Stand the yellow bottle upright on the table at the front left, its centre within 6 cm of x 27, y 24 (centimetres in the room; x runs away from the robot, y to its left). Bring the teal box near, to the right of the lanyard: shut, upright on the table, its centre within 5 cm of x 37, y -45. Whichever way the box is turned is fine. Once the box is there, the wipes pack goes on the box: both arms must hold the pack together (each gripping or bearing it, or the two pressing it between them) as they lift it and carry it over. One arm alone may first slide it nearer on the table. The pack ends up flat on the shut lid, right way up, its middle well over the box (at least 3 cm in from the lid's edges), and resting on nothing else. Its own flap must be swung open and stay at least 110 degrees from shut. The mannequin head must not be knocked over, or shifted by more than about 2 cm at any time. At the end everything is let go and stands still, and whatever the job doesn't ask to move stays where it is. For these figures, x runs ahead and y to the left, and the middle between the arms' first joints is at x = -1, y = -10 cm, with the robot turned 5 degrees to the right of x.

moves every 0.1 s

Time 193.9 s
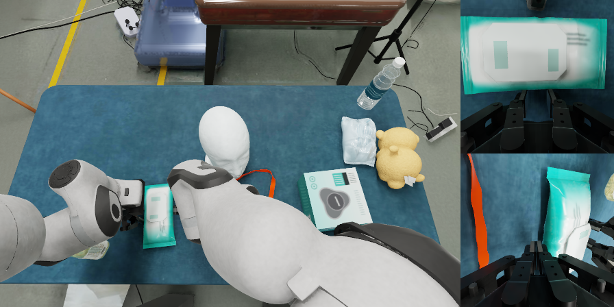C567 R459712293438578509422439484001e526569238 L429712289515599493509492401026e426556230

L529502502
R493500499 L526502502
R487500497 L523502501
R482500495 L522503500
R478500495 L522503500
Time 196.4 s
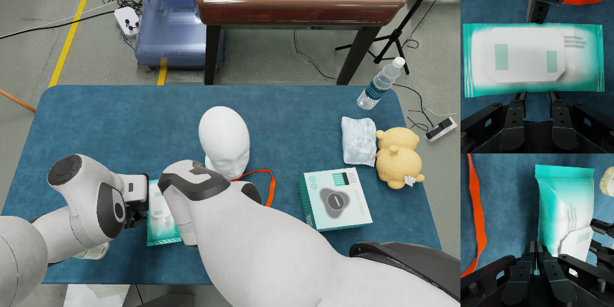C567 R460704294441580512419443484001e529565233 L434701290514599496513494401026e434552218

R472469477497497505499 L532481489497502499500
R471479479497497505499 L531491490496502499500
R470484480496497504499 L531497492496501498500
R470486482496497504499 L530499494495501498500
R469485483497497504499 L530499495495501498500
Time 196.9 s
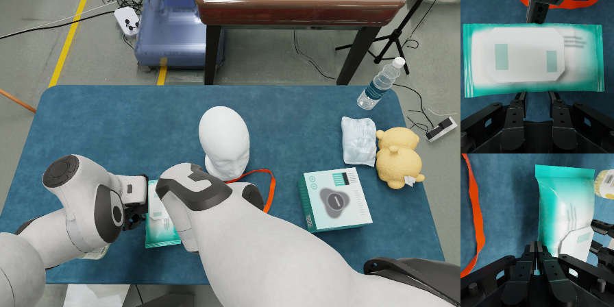C567 R460701293441580512419443484001e531563229 L435698288513599497512495401026e437551211

R469485484497497505499 L530499496496501498500
R469485485497497505499 L530499496496501498500
R480480481497496505499 L541494492496499498500
R492475477497494505499 L552489487496498498500
R503470473497493505499 L564483483496496498500
R510465469497492506499 L570478480496496499500
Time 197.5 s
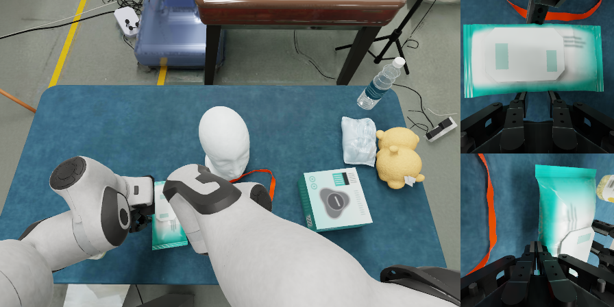C567 R465700292442581511419444482001e533561228 L440697287515599496514494401026e438551209

R511462467496491506499 L572476478496495499500
R512461466496491506499 L573475478497495499500
R512461466496491506499 L572475478497495499500
R512462466496491506499 L572476479497494499500
R513463468496490506499 L573477482497494499500
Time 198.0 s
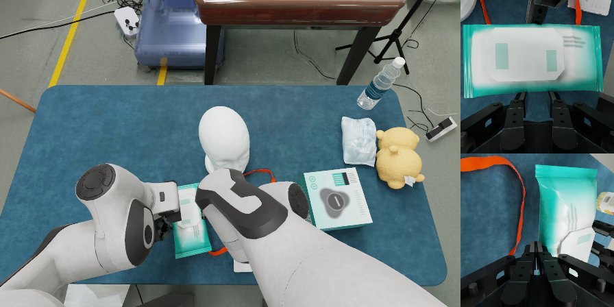C567 R483693287441581507421444476001e543555217 L458690280514599496521493402026e444552194

R514465470496490506499 L574478484497494499500
R515466471496491506499 L575479487498494498500
R516468474496491505499 L576481490498494498500
R518469476496491505499 L577483494498494498500
R519470478496491505499 L578483497497494497500
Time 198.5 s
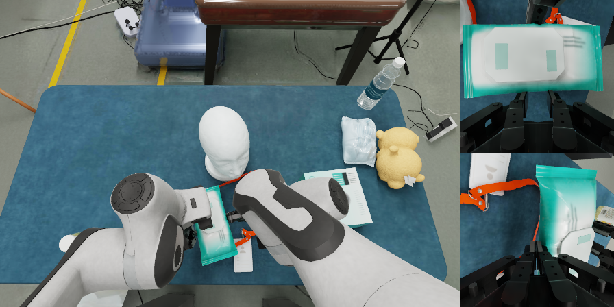C567 R499689284440580502423444470001e551552208 L475685276513599498527495404026e446553185

R520472480496491505499 L579485499497494497500
R521474481496491505499 L579486501497493497500
R521476482496491505499 L580488503497493496500
R522478483496491504499 L581490504496493496500
R523479484496491504499 L581492506496492496500
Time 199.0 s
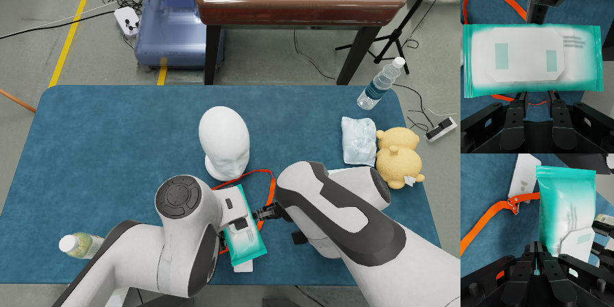C567 R517685285440580498425443466001e556551204 L493681274513599499533495406026e447554185

R523480486497490504499 L581492509496492496500
R523481489497491505499 L580493513497493496500
R522482493497492505499 L579493517498494496500
R522483494496492504499 L579494520498495495500
R508485492496493504499 L565496518498495494500
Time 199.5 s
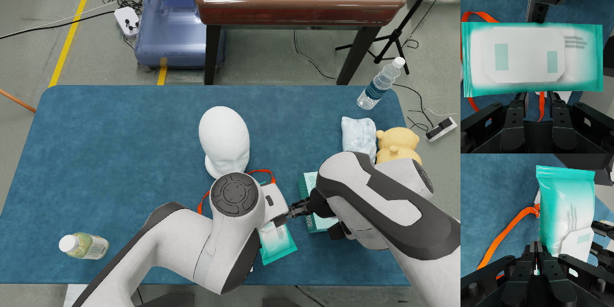C567 R535682286440580496427444462001e560551203 L512679275511599499538495408026e449553195

R508488494495494504499 L565497520497496493500
R509490496495495505499 L566497522497496494500
R516491497495495505499 L573496524498497494500
R509492495495495505499 L566495522498497492500
R512493496494495504499 L569494523497496490500
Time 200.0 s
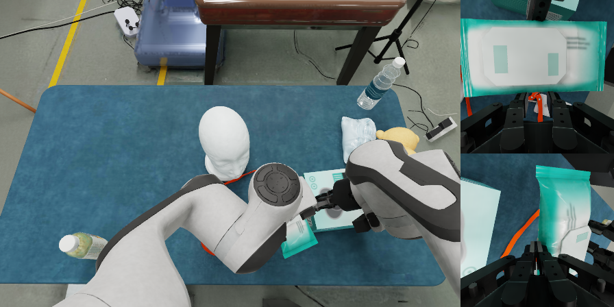C567 R548681290440580496427444461001e562551207 L524680279508600499538496408026e448553212

R513494498494495504499 L569495524497496491500
R517495500494494504499 L574494526498496491500
R508495496494495504499 L565494522498496492500
R510497496494495504499 L566495523497496492500
R511497497494495504499 L567495524497497493500e508528562
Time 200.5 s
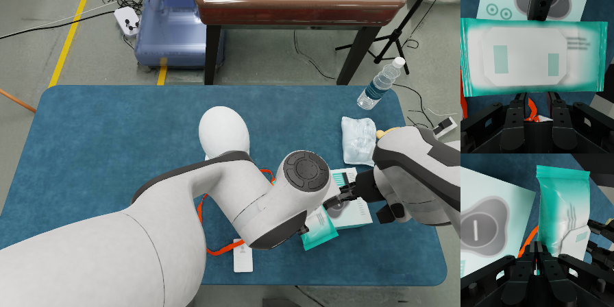C567 R562680295441580497427444461001e564553213 L538680284511599499538495408026e448557229

R516497500494495505499 L572494526498497494500
R507497497494495505499 L564494523498497494500
R509498498494495505499 L566495525498496494500
R511498500494495504499 L567495526498496494500
R514498501494494504499 L571495528499496494500
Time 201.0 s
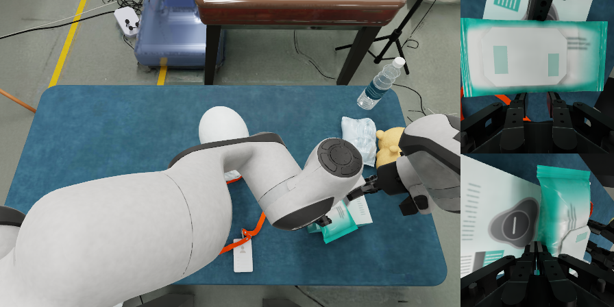C567 R574680299440580497427444461001e566554219 L550680288511599498538494408026e451563240

R505498498494495504499 L561495524499497494500
R502504496494495504499 L558501523500497494500
R497508495494495505499 L553505523500497494500
R492508494494495505499 L548505521500496494500
R487511492494495505499 L543507519500496494500
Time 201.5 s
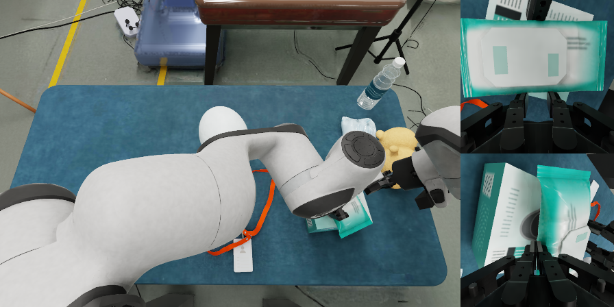C567 R585682302441581496427445460001e569557226 L561682291511599497538493408026e457569247

R482511491494495505499 L538508518501496494500
R479511490494496505499 L535508518501497495500
R477507490495496506499 L532503517502497494500
R475505489495497506499 L531502517502497494500
R474504489496497506499 L530501517502496494500
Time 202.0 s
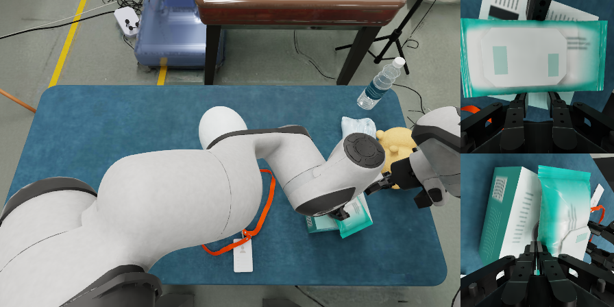C567 R588687303442581493427444460001e570560232 L564687292511599495538491408026e460573250

R473505490496497506499 L530502517502496494500
R473506490496498506499 L529503517502496494500
R473507490497498506499 L529504517503496493500
R473504490497498505499 L529502517503496493500
R473504490496498505499 L529501517503496493500
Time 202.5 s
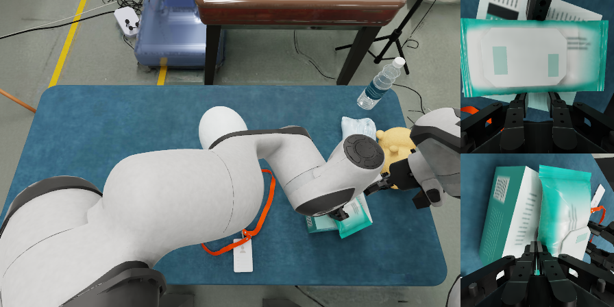C567 R588689303441580493428443460001e570561233 L564688292510599495538492408026e460574251

R473504489496498505499 L529501517503496493500
R473504489496498505499 L529501517502497493500
R474503489496498505499 L529501517502497493500
R474503489496498505499 L529501517502497493500
R473503489496498505499 L529501517502497493500
R474503489496498505499 L529501517502497493500
R474503489496498505499 L529501517502497493500
R481503493496498505499 L521501513502497493500
R488503496496498505499 L513501509502497493500
R497503500496498505499 L503501505502497493500
R505504503496498504499 L493501500502497493500
R509496506497499503499 L489496497502498494500
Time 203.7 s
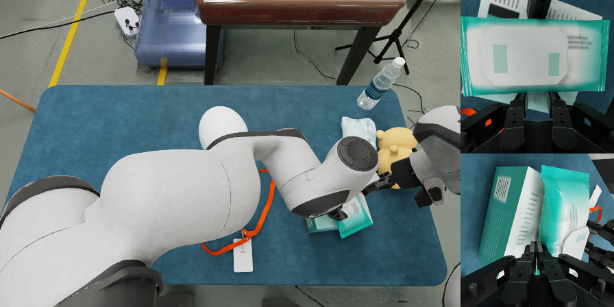C567 R588689303439578491430441460001e571562235 L564689292514599496539491408026e459573251

R514488510498501502499 L486492494502499495500
R515476500 L486490495505499492500
R515467489 L488489498507499488500
R512469483 L488491499507499488500
R498472472500500498499 L487492500507499487500
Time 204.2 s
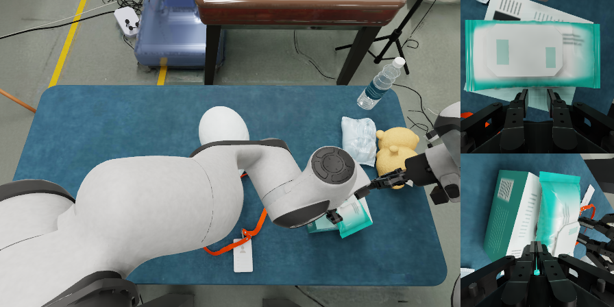C567 R593682303436577492431439460001e572561233 L563687291527596502538491408026e454570249

R484476466503499496499 L488492501508499485500
R478483466503499496499 L490493500507500488500
R469488463505499494499 L490494499507500487500
R464492462507499493499 L492494499508500486500
R466495467507499493499 L493494500507500488500
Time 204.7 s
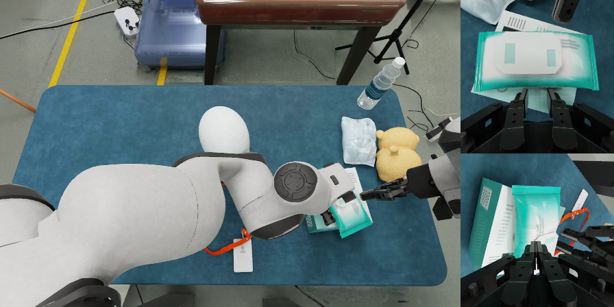C567 R587677295438578496431443456001e569555220 L562685292544589510537492408026e451567247

R470500470506499494499 L495496501505500493500
R475505474505499494499 L498497503503500496500
R484514480504499495499 L502496505
R489520486502499496499 L505496506
R493525490501499496499 L504497505
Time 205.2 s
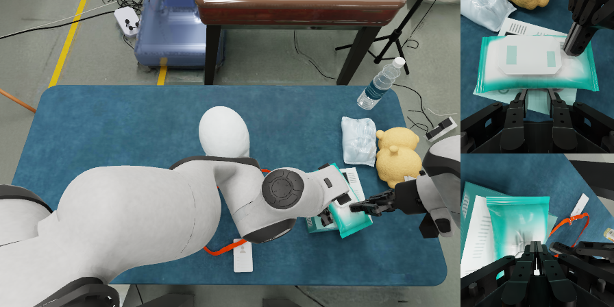C567 R580679288440580500430447453001e567553211 L562684292548587513537493407026e451567247

R494527494501500497499 L504498504
R495529496 L503498504
R495530495 L503499504
R495532494 L502499504
R495531494498500497499 L502499504
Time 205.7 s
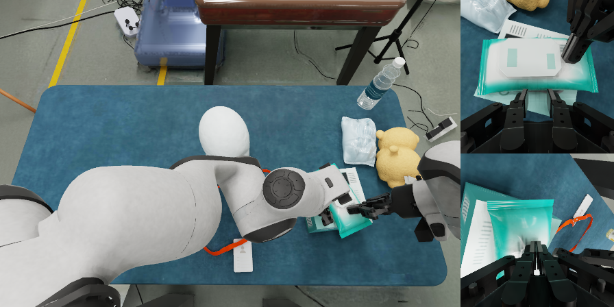C567 R580682288440580502429448452001e567553212 L562684293548587513536494407026e451567247

R495534493498499497499 L502499503
R494537493497499496499 L502500502
R494540493497499496499 L502501500
R494542492497499496499 L502501500
R494545492497499496499 L502502499
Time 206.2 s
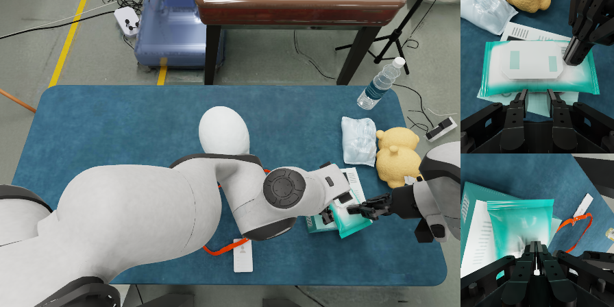C567 R580682288439579503430448451001e567553212 L563683294549586514537494407026e451567247

R494547491496499496499 L501502499
R494547491496499495499 L501502499
R494546491496499495499
R494546491496498495499
R494546491495498495499
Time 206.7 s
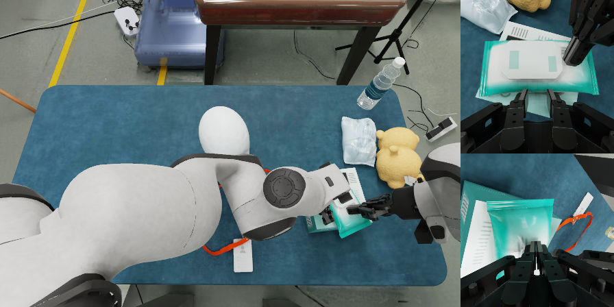C567 R580683288438579504430448451001e568553212 L563684293549586513537493407026e451568247

R494545491495498495499
R494545491495498495499
R494545491495498494499
R494545491495498494499
R495546489495499494499 L501502501
R496547486495499494499 L503504502
R497548484495499494499 L506504503
R498549481495498494499 L508504504
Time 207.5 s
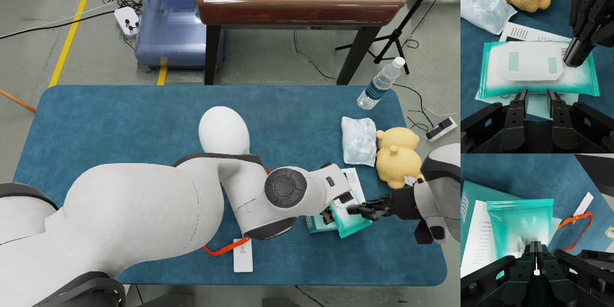C567 R580683288438578505430448451001e568553212 L564685294549586513537494407026e452568248

R498549481495498494499 L508503504
R498548481495498494499 L508502504
R498548481494498494499 L508501505
R498548481494498494499 L507500505
R498548481494498494499 L506500504
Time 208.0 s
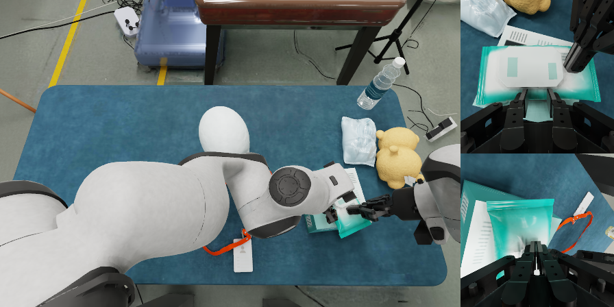C567 R580683288438578505430448451001e568553212 L566685294549586513537494407026e453569249

R498548481494498494499 L505500504
R498548481494498494499 L504500503
R498548481494498494499 L504500503
R498548481494498494499 L504499503
R498548481494498494499 L503499503
R498548481494498494499 L503499503
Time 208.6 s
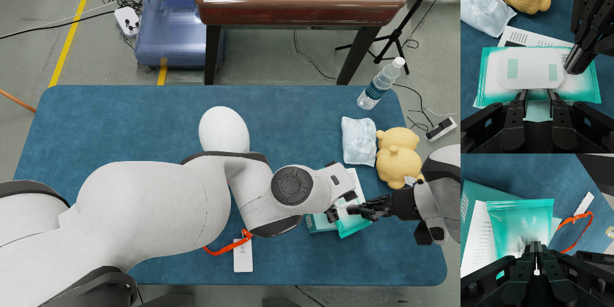C567 R580683288438578505430448451001e568553212 L566685295548587513537494407026e453569249

R498547481494498494499 L503499503
R498547481494498494499 L503499503
R498547481494498494499 L503496503
R498547481494498494499 L503492503
R498547481494498494499 L504487503
R498547481494498494499 L506481504
R498547481494498494499 L508475505499501499500
R498547481494498494499 L511470507
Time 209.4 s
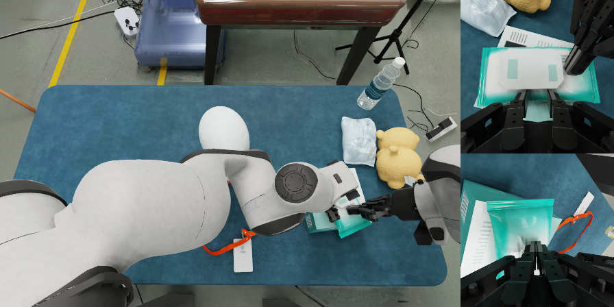C567 R580683288438578506430448451001e568553212 L566684295546588512537493407026e453569249

R498547481493498494499 L516467510497502496500
R498547481493498494499 L521466513496503495500
R498547481493498494499 L527468516494505493500
R498547481493498494499 L530475517493506493500
R498547481493498494499 L530487517491507494500
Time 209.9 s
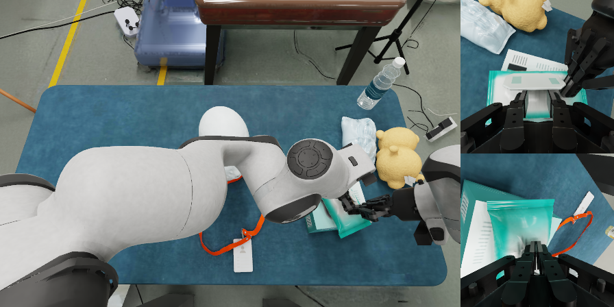C567 R580683288438578506430448451001e568553212 L573674299550587508535489407026e450571253

R498547481493498494499 L530494516490508494500
R498547481493498494499 L531500515490508494500
R498547481493498494499 L533502514490508494500
R498547481493498494499 L534505513492506495500
R498547481493498494499 L536508511495505496500
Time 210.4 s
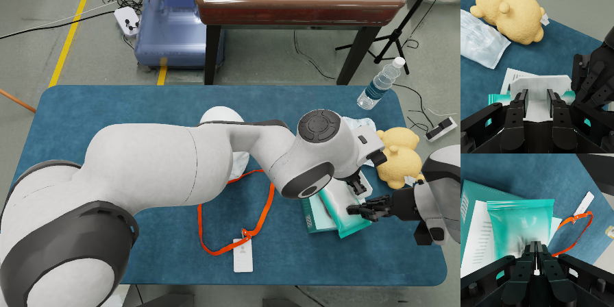C567 R580683288438578506430448451001e568553212 L583675306553585497530479407026e451582262

R498547481493498494499 L535509508497504496500
R498547481493498494499 L532509507499504497500
R498547481493498494499 L527508505499504498500
R498547481493498494499 L521508504500504499500
R499535486493498494499 L508496499500504499500
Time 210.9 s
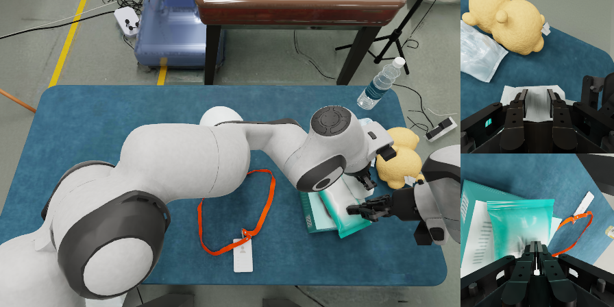C567 R580683288438578506430448451001e568553212 L592679309555584495529475407026e457590266

R500523491493498494499 L496486494501504499500
R501508493493498494499 L482477489502503500500e485474487
R502493495493498494499 L473470483502503500500e477463482
R503479497494498494499 L464467478503502501500
R511468497495499495540 L455470472504501502500
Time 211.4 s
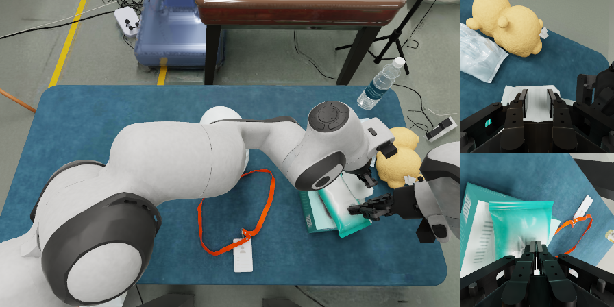C567 R581682287439580502430448451001e567553212 L590675309556583495529475407026e456587265

R518458498496500496540 L450477468506500503500
R524453497497501497540 L446483465507499504500
R520464495497502498540 L455491470505500504500
R519471494497502498540 L455491471505499504540
R515479493497501498540 L458491473505498504540
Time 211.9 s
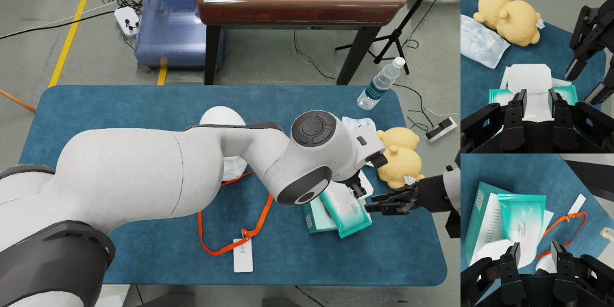C567 R588668288441580502430449450046e567552205 L578667302554584500530481406034e447574256

R513483494496501498540 L460490475505498503540
R512485495496501498534 L461492476505497503540
R510488495496501498525 L466495479504497503537
R507492494496501498516 L469498481503498504528
R505495494496501498506 L472499483503498504519
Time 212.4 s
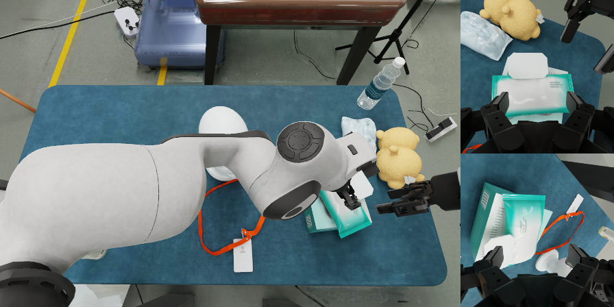C567 R591664289440580502430449450085e567552204 L570663298553585505532485406079e442567249

R503497493496501498500 L475499484503498503510
R502498494496501498500 L477499485502498503500
R502498494496501498500 L477500486502498503500
R502498494496501498500 L477501486502498503500
R502498495497501498500 L478503487502498503500
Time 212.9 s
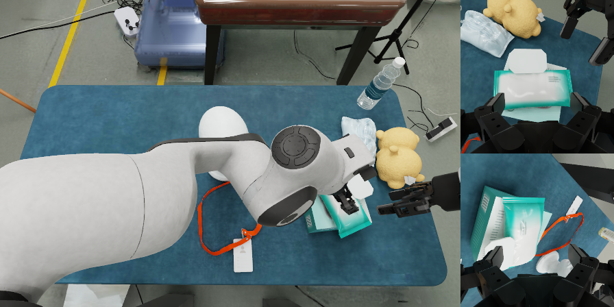C567 R592664288441581500429449451085e567552204 L567661296552585507533487406084e440564245

R501497497 L481505488502499503500
R500497498 L483506489502499502500
R499498499 L485507489
L486507490
L486507490
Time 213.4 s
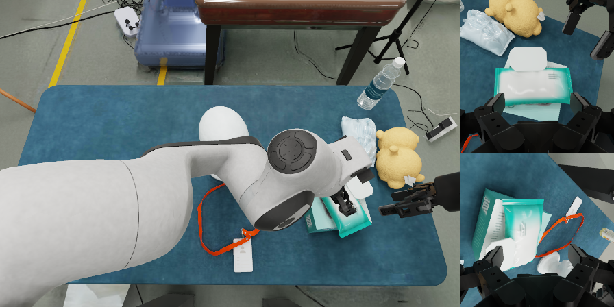C567 R592663287442581500428449453085e567551203 L565660295552585508534488407084e440562243

R498502500 L488507491
R498502500 L491505494
R498502500 L495503497
R498502500 L498501499
R499502499
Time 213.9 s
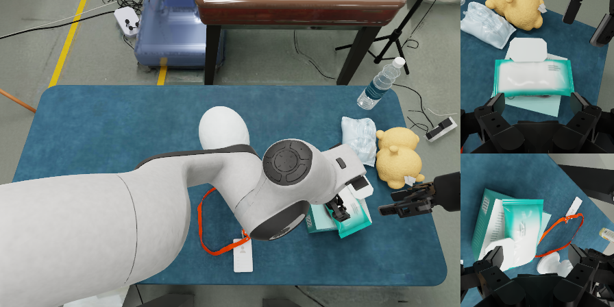C567 R592663287442581500428449452085e567551203 L562662293550586509535490407084e440560239

L502499501
L502499501
L503500501
L503500500
L503500500
L503500500
L503500500
L503500500
L503500500
L503499500
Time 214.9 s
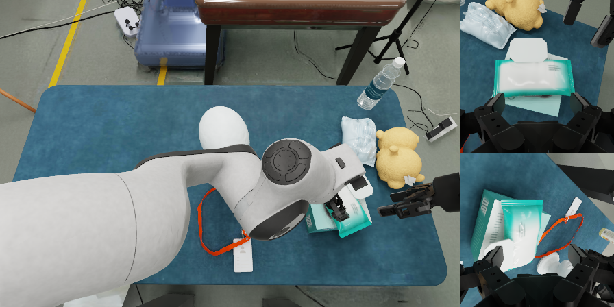C567 R592663287442581499429448453085e567551203 L562662293550586509534490407084e440560239

L502499500
L502499500
hold
hold
hold
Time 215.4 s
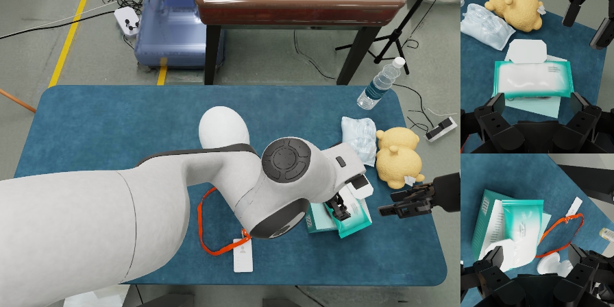C567 R592663287442581500428449453085e567551203 L562662293551586509534489407084e439561240

hold
hold
hold
hold
hold
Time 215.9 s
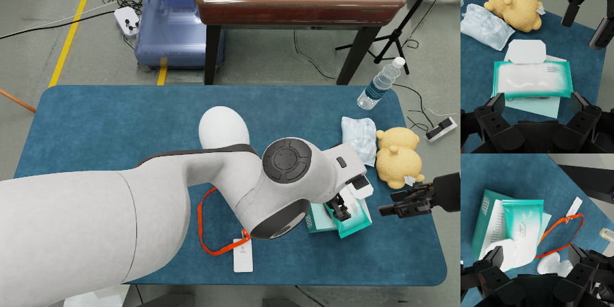C567 R592663287442581500428449453085e567551203 L562662293551586509534489407084e439561240

hold
hold
hold
hold
hold
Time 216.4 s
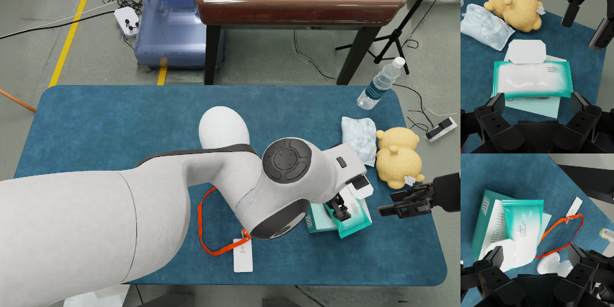C567 R592663287442581500428449453085e567551203 L562662293551586509534489407084e439561240

done
